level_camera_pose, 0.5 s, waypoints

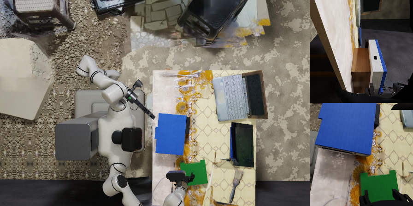R 158 1857 -452, 22 96 18, 97 -24 9, 61. L -28 1911 -127, 74 -2 -68, -2 -100 1, 51. Camera 1998, -1 100 -3, 100 1 0
R540964137522596518597476509061 L493978218574498432498400501051

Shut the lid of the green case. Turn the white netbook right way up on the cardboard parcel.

R539964137522596518597476509062 L491979220574501432501400499052
